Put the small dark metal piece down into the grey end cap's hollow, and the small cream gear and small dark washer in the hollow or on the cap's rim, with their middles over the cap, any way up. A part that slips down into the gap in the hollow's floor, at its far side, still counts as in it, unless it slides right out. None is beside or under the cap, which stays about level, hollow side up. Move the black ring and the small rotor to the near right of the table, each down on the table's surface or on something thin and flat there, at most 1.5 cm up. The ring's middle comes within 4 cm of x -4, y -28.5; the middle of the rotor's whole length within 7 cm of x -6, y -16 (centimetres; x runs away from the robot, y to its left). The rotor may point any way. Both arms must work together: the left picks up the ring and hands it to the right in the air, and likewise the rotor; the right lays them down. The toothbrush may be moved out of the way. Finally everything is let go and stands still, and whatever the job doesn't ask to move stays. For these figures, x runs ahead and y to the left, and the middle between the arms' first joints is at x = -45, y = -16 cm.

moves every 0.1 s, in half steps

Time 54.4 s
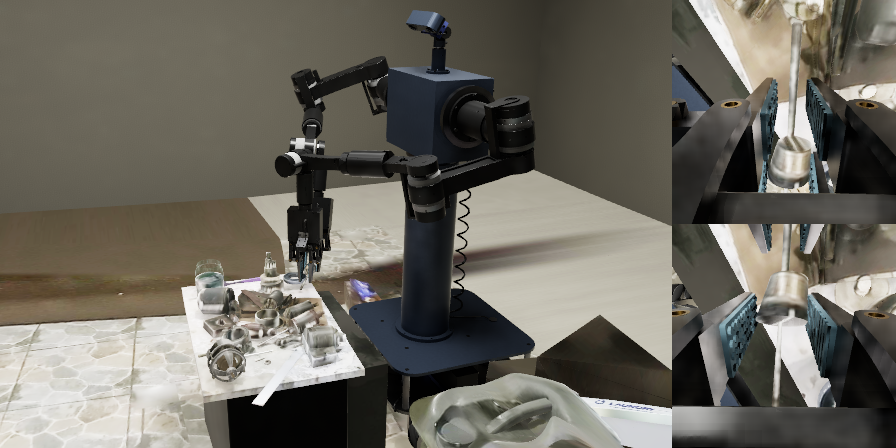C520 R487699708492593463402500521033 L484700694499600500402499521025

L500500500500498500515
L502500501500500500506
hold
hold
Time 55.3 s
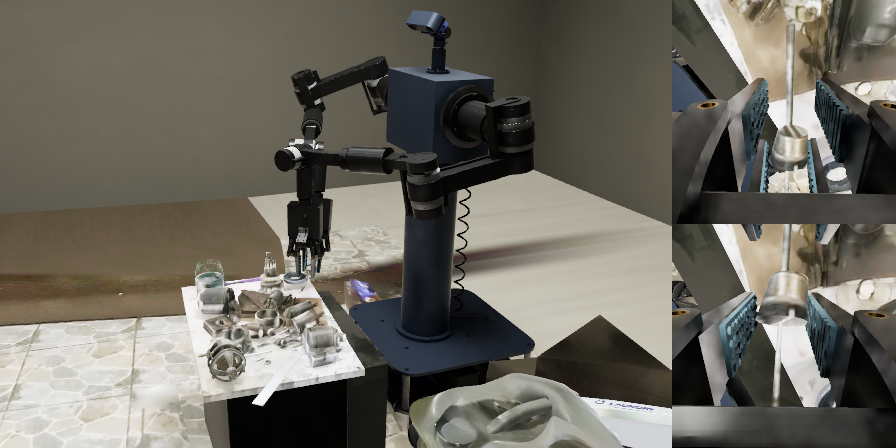C520 R487699707493592462402500517033 L484697694500600500402500521034

R495524502496484500490 L498482489500508500492
R495524502494484498490 L494492476500518500492
R494524504494486498490 L493496472500520500493
R494524504494484500490 L493498472500520500500
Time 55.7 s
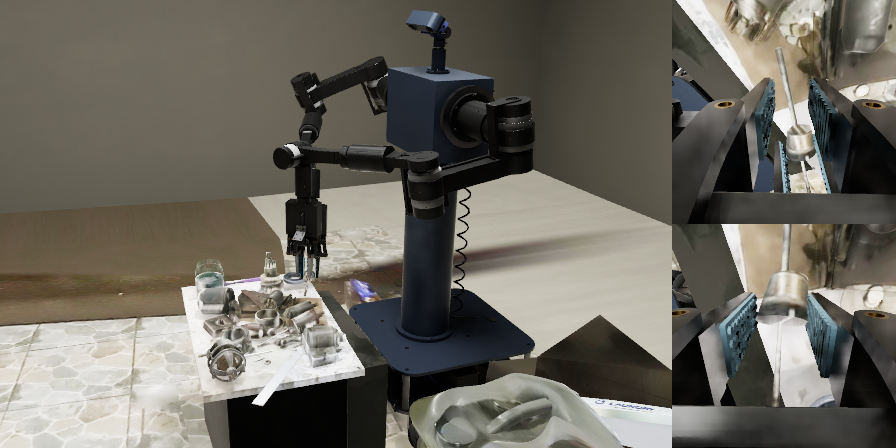C520 R486704708498591458400500505033 L483694690500600500405500531024

R497524503494484500490 L493498472500520500500
R495524502494486498490 L493496472500520500500
R495522502494484498490 L493496472500520500500
R497522503494484500490 L493498472500518500500
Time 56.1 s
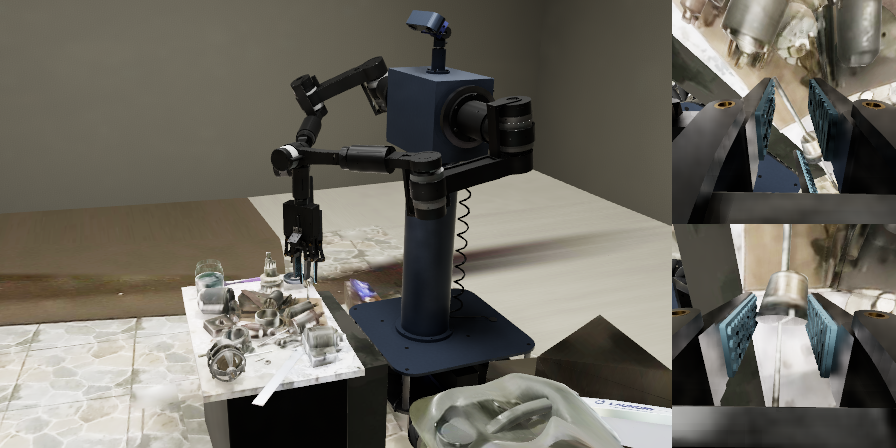C520 R485710708505588453400500490033 L481694684500600500412500548024

R497524503494486500490 L494498475500518500500
R497524503494486498490 L494496475500520500500
R497518501498492499490 L493496472500520500500
R500512500 L493496472500520500500
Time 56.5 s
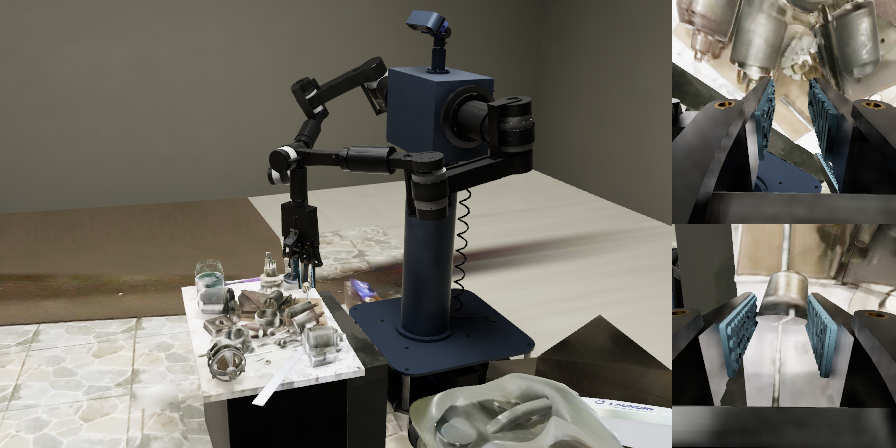C520 R484714709508587452402499482033 L480693679500600500421500561024

R500506500 L495498483500512500500
R501506498 L497498486500508500500
R500508500 L496498482500514500500
R500506500 L496498482500512500500
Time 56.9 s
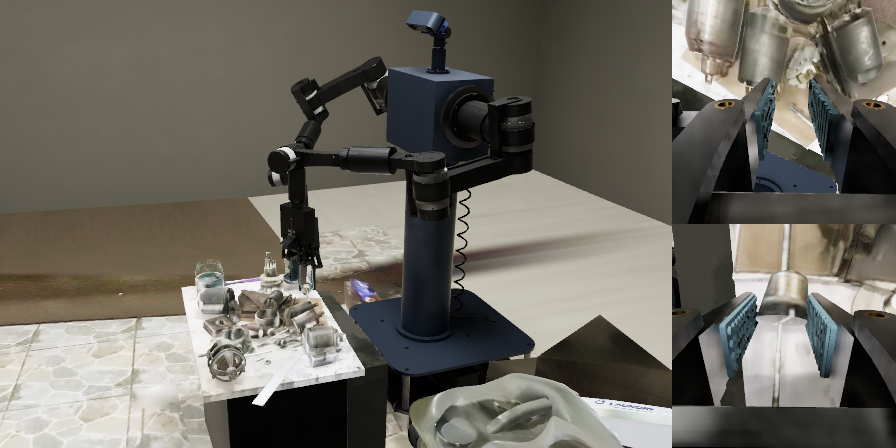C520 R484715709508587452402500483033 L479692675499600500427500568024

R503502499498500499518 L499498491
R500500500498500499518
R500502500500500500516
R500500500500500500505
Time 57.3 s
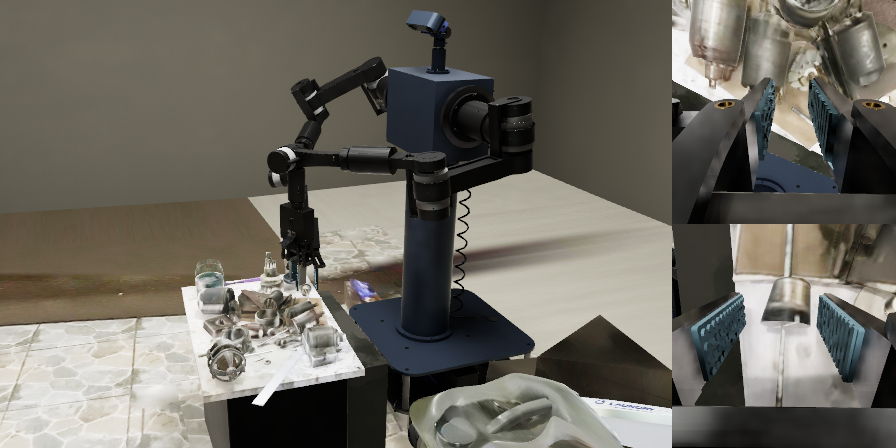C520 R484716709508587451402500482049 L479692674500600500427500569024

hold
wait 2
R500494500 L498500493500506500500
R500488500 L496500488500512500500
R500484500 L497498486500510500500
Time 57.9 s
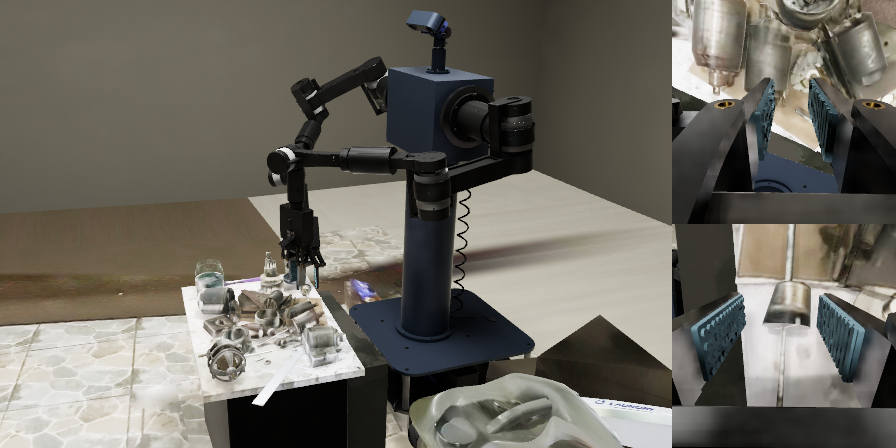C520 R484714709509587451402499482049 L479692673500600500431500573024

R500486500 L496498488500508500500
R500482500 L498490493
R500476500 L501482498
R498472499 L500478500
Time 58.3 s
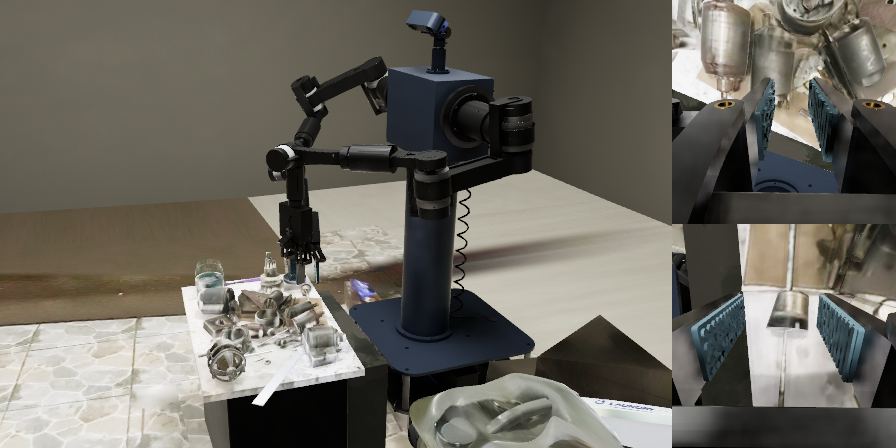C520 R484710709509587451402500482049 L479690672500600500434500575024

R497472501 L500478500
R497484501 L500488500
R498496499
hold
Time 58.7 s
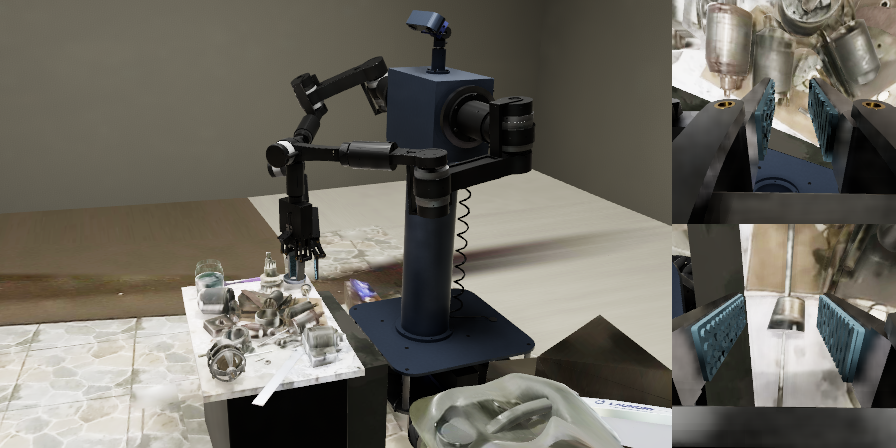C520 R484707709508587451402499482049 L479688672500600500434500575024

hold
L486508480499496502500
L456530428500488506500
L432558360497480508500
L432578302493474508500
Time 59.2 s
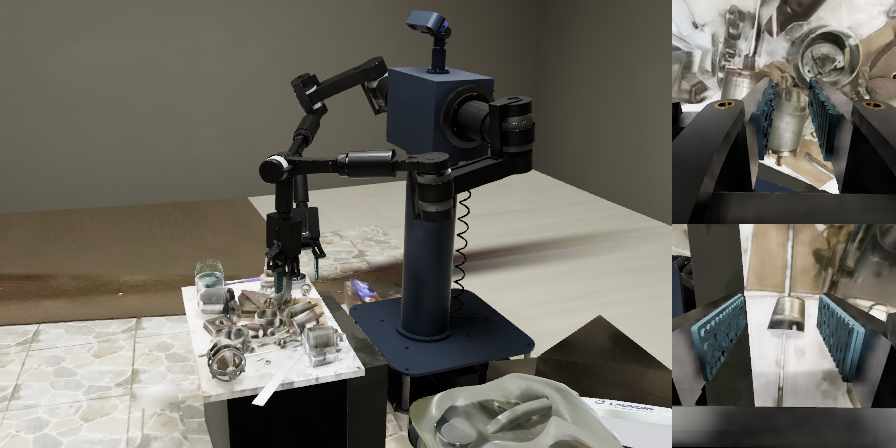C520 R484707709508587451402499482049 L468695651495600498426498568024

L453582280488474509500
L480572299487478506500
L498546365490486503500
L503518446496494500500
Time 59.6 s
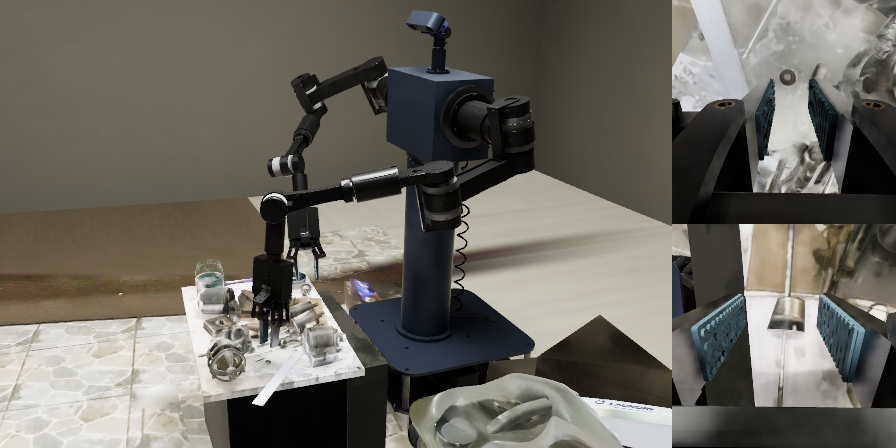C520 R484707709509587451402499482049 L464708616492599489418500557024

L501504492
hold
hold
hold
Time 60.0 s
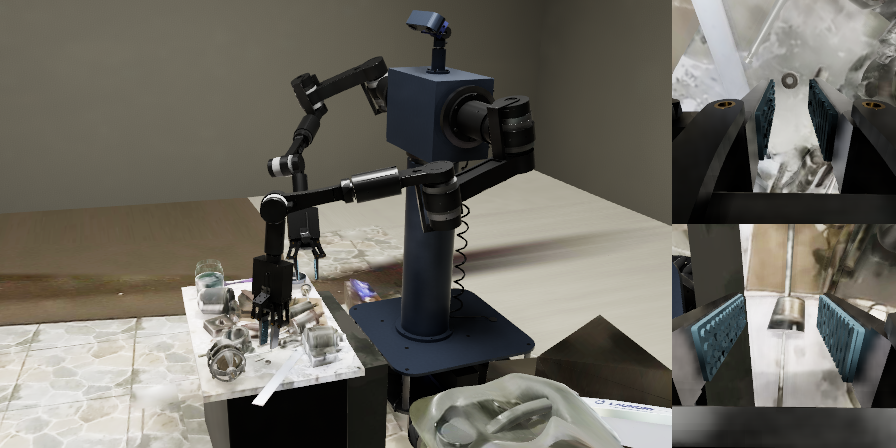C520 R484707709509587451402499482049 L464708616492599489418500557024

R499494504504506500479 L498506499
R497488508506512500479 L499512497
R496486505504510500486 L501514498
R496488505504508500500 L500512500
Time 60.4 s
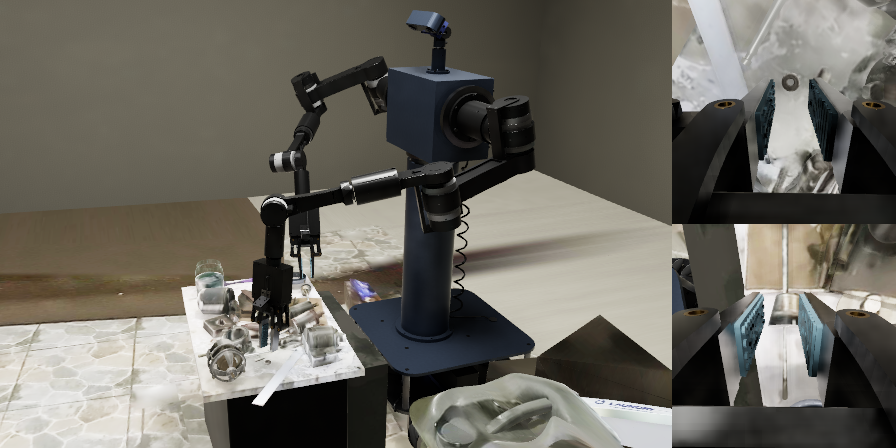C520 R483705710506589454401501490025 L464710615492599489418500557024

R496490505504508500505 L498512499
R496490505502508501500 L498512499
R499492504502508501500 L500510500
R499492504504506501500 L500508500
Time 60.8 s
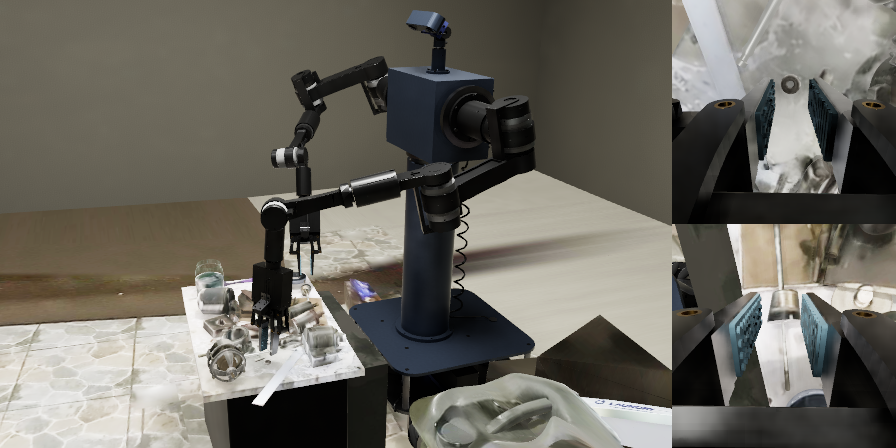C520 R483703711503590456400501496027 L464712615492599489418500557024

R497492503504506501500 L501508498
R497494503503506499500 L500508500
R499496502 L500506500
R499496502502504501500 L498504499
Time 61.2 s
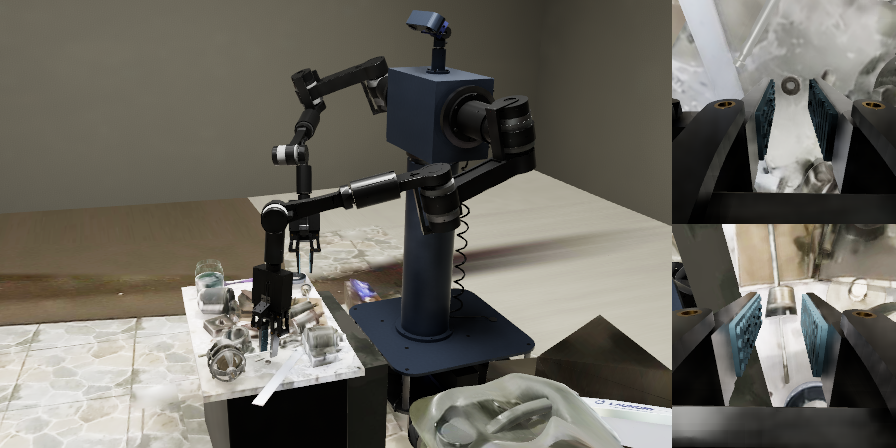C520 R482702712501590457400502500027 L464713615492599489418500557024

R499496502 L498504499
R499496502502504501500 L500506500
R497496501 L500506500
R497494501502504501500 L500504500
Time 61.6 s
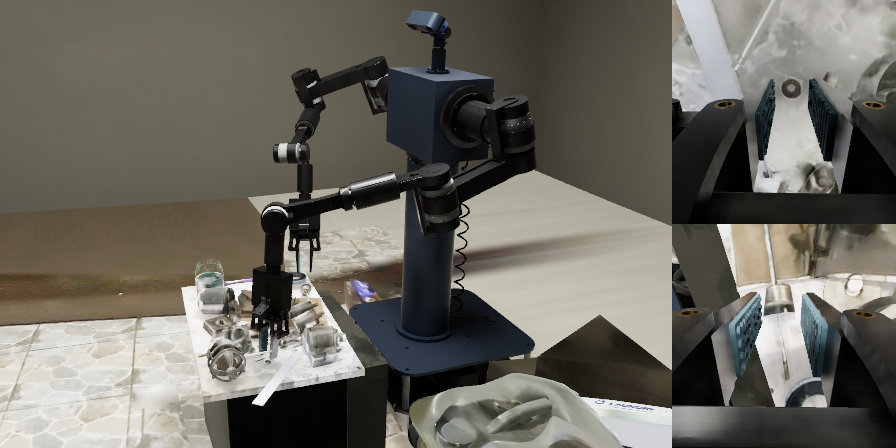C520 R482701712500591458400501503027 L464714615492599489418500557024

R499494502 L500504500
R499496502503504499500 L501504498
R499496502 L500506500
R499496502500504500500 L500506500
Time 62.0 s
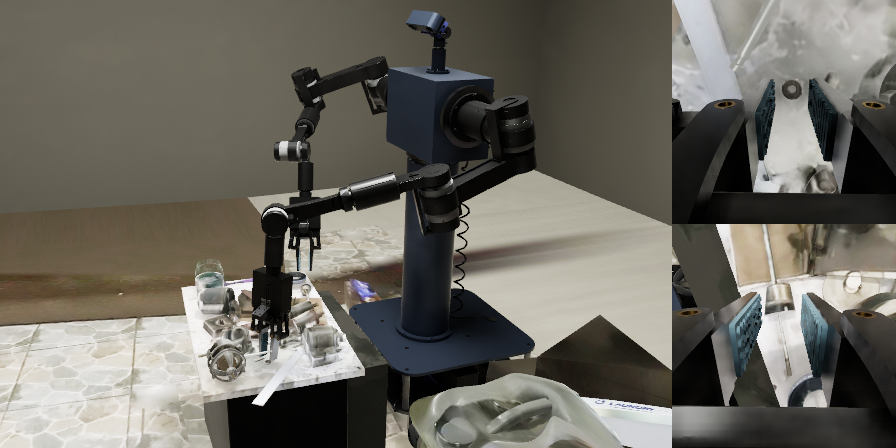C520 R482700712499591460400502505027 L464715615492599489418500557024

R497496501 L500504500
R497496501502504501500 L498504499
R499496502
hold
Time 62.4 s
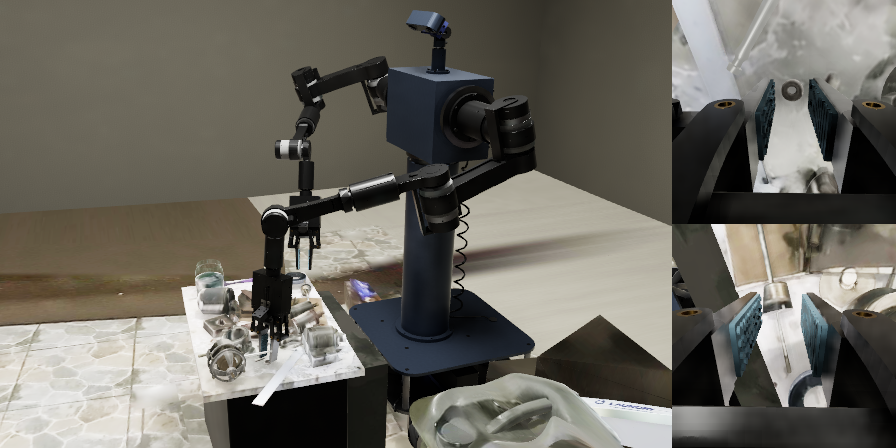C520 R482700713498592460400502508027 L464716614492599489418500557024

hold
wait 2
R496490505504510500500 L500508500
R494480511509520499500 L500514500
R493476512509520499500 L500512500
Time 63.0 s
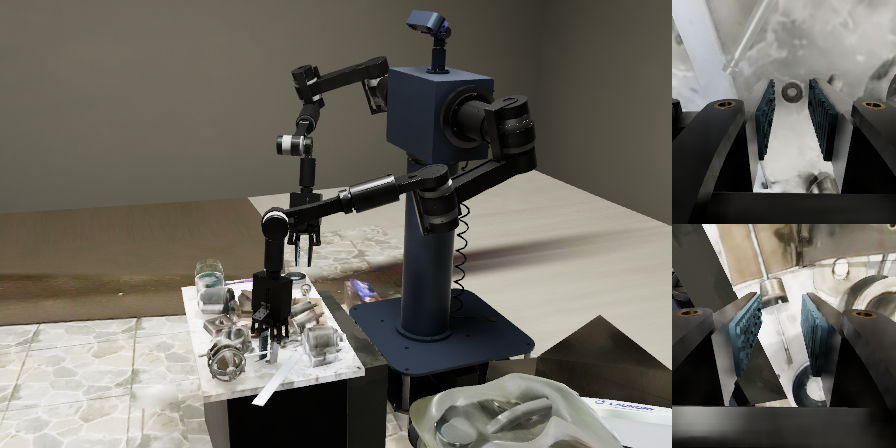C520 R481697715495593464402502518027 L464718614492599489418500557024

R494476511509520499500 L499508502
R496486505506512500500 L500504500
R498494499 L500502500500500500484
L500500500500500500484
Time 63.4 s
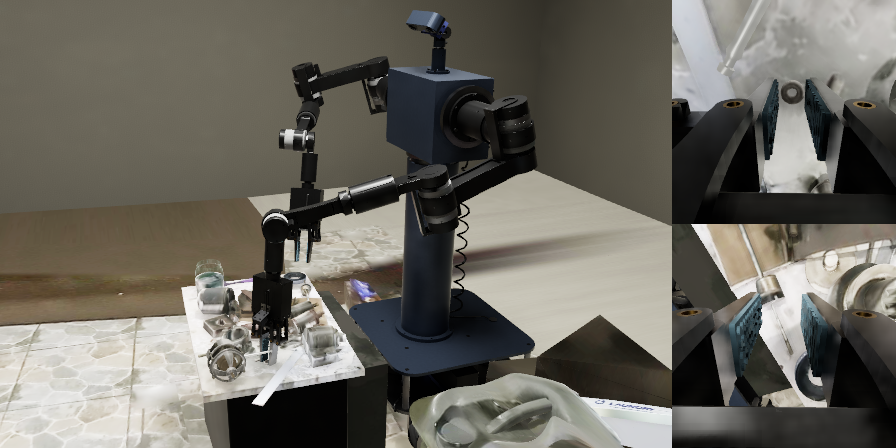C520 R480695715493594468403502526027 L464719614492599489418500557017

L500500500500500500489
L500500500500500500493
L500500500500500500493
L500500500500500500493
R498490506504510500500 L501488503
R494480511509520499500 L501478503
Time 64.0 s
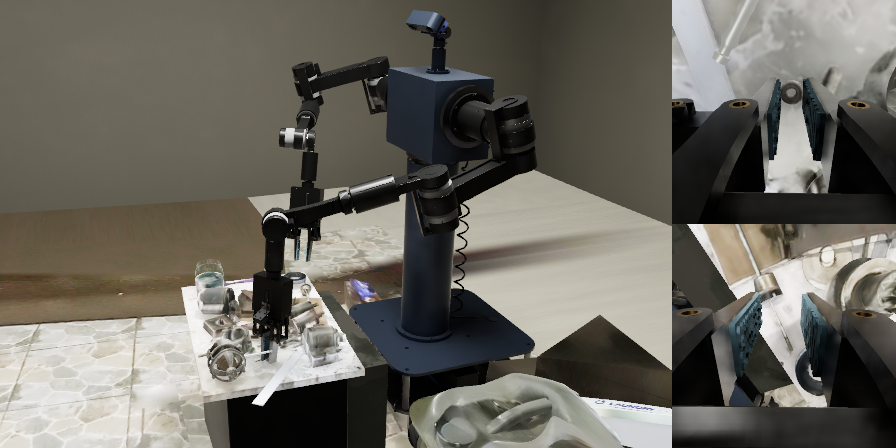C520 R480693716492595471405501531027 L464718616493599490418500558016

R494476511509522499500 L502472501
R493476512509522499500 L502472501
R495476507506512500500 L502472501
R500476500 L502472501
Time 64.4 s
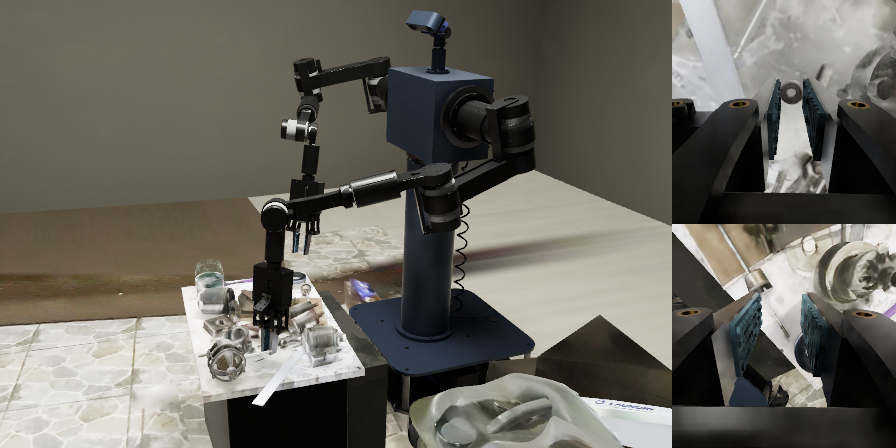C520 R479688718489597477409500542027 L464712616493599490418500558016

R501478498 L502472501
R498478499 L501472503
R500488500 L502484501
L500496500
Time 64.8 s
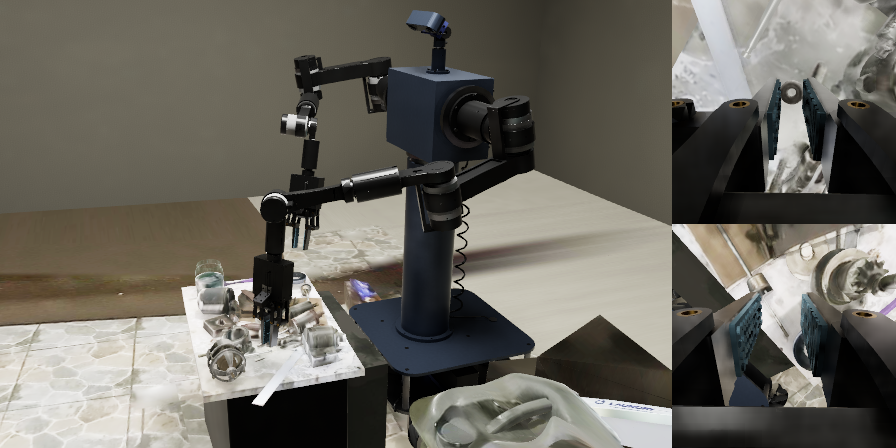C520 R479685718489597477409500542027 L464707616492599490418500558016

hold
hold
hold
L488500555504512500490
L468500680509540499490
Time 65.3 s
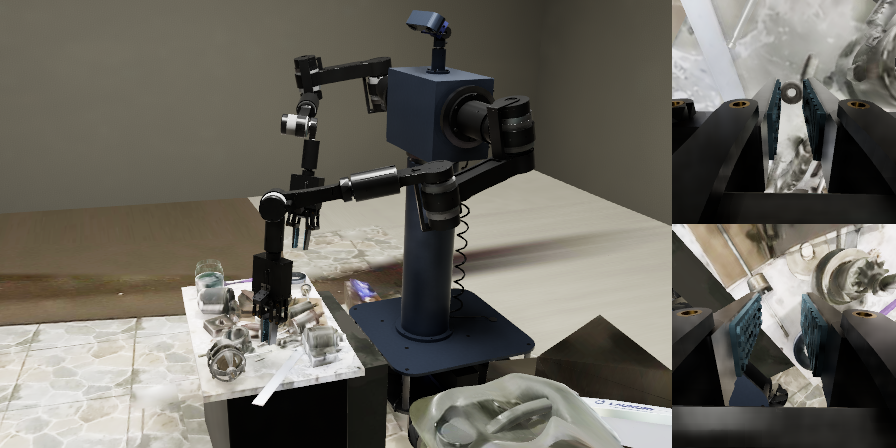C520 R479685718489597477409500542027 L462707625492599492423499564016

L465498775513560500490
L483494737512550502490
L499496608506522500490
L501500522
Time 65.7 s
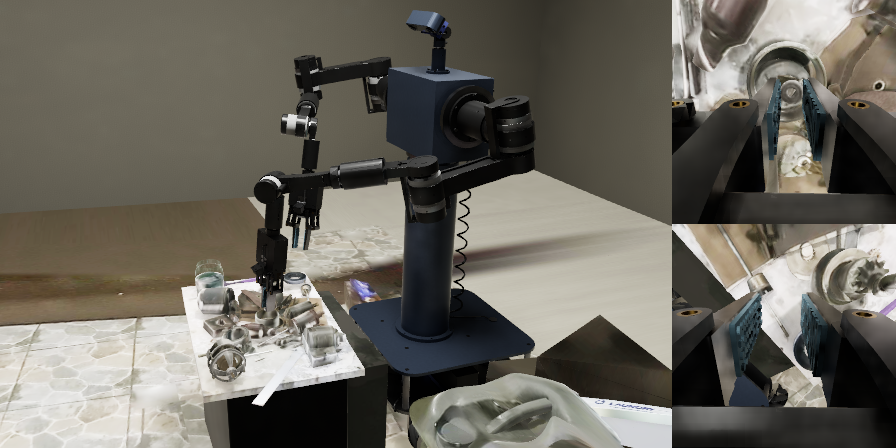C520 R479685718489597477409500542027 L459706662491600501443494582016

hold
hold
hold
R490496505501510498500 L500512500
R482492508501520496500 L500522500
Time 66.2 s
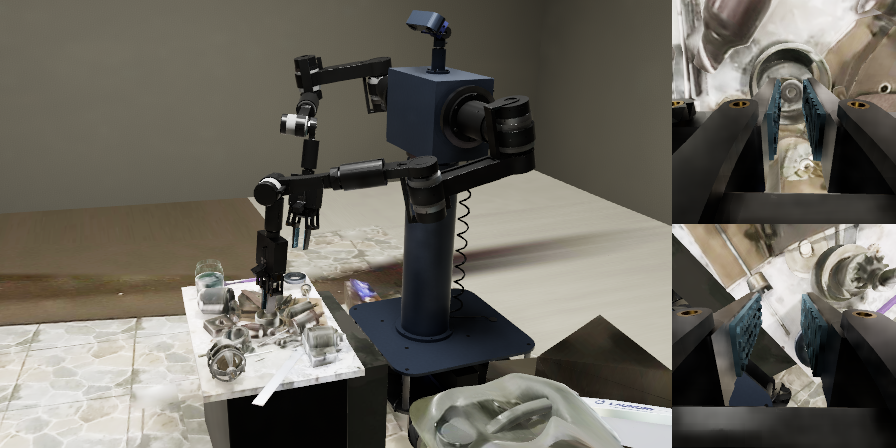C520 R478685719489597478412501547027 L459708662491600501443494582016

R487494506501514498500 L500516500
R489494507501514498500 L500514500
R486494508501518496500 L500518500
R485494505503514497500 L502518501
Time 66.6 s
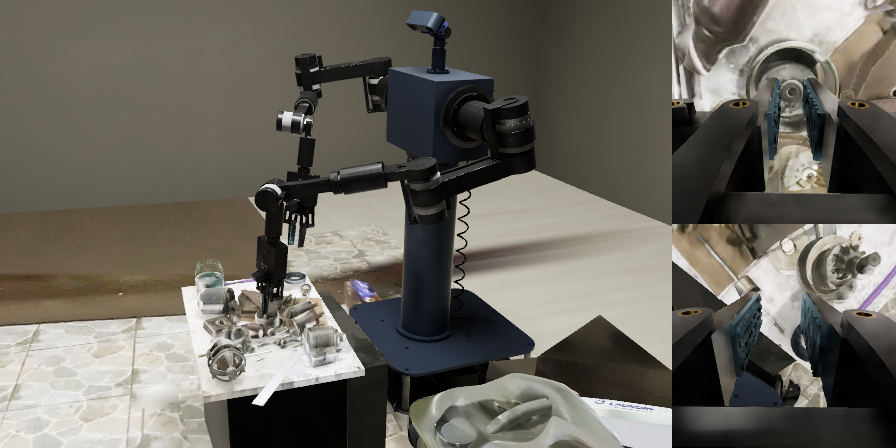C520 R475683720488597480418502557027 L459712662491600501443494582016

R492496504503506499500 L502508501500500500514
L500502500500500500506
hold
hold
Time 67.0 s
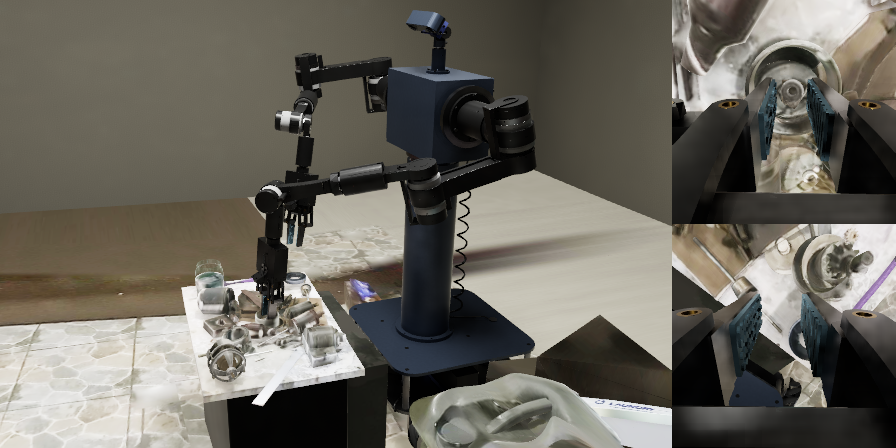C520 R474683721488597481419502558027 L459712662491600501443494582022

hold
hold
R495498502501508498500 L500492500
R490496505501514498500 L500486500
R490496505501512498500 L500486500
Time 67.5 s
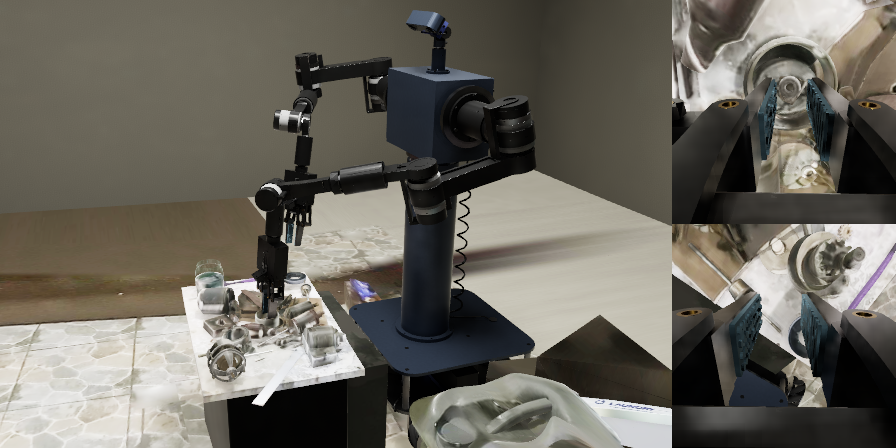C520 R473683721488598482423502563027 L460711662491600501443494582022

R492496505501510498500 L499488497
R495490502501506498500 L500482500
R498482499 L500474500
R500478500 L499472497
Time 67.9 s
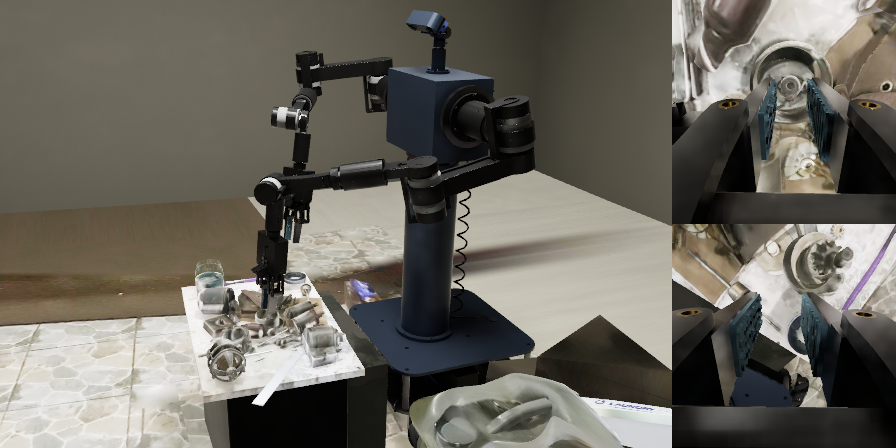C520 R472680722489598483425503566027 L460707662491600500443494582022

R500478500 L499472497
R498488499 L500482500
R498496499 L500494500
hold
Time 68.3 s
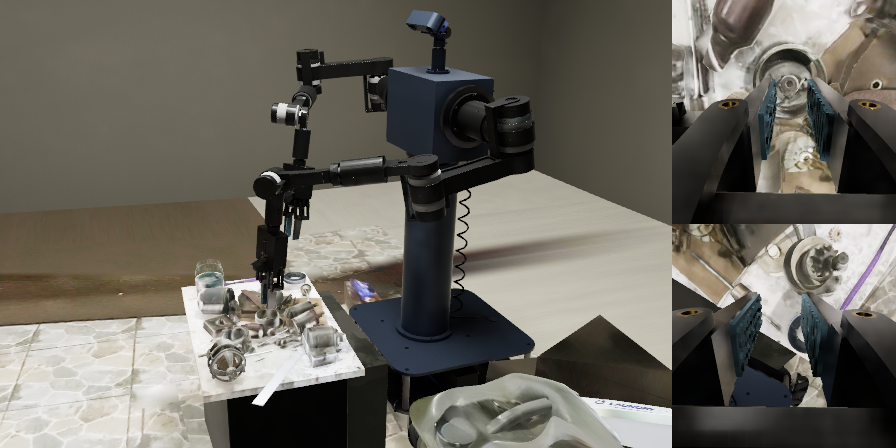C520 R472678722489598483425503566027 L459704662491600500443494582022

hold
R492502497500502500500
R472510490499510502500
R445518482499518502500
R427524478502522501500
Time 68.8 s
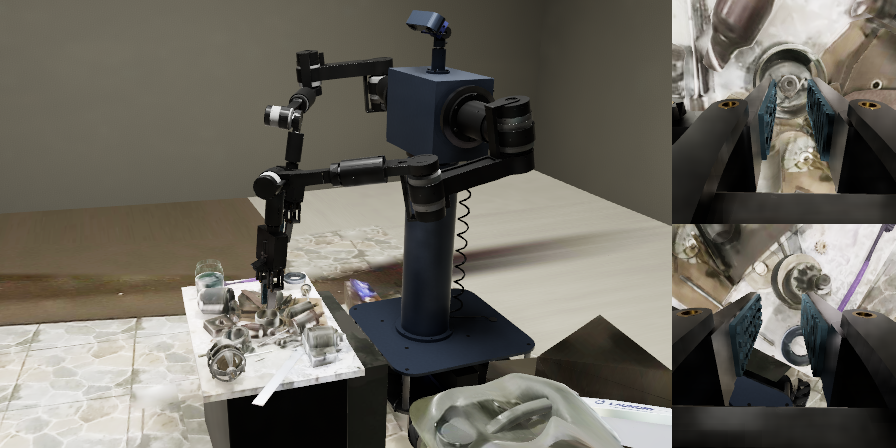C520 R463680719486598484432502573027 L459704662491600500443494582022

R420530479502526501500
R423532484502528501500
R431530492501524503500
R448524496501520503500
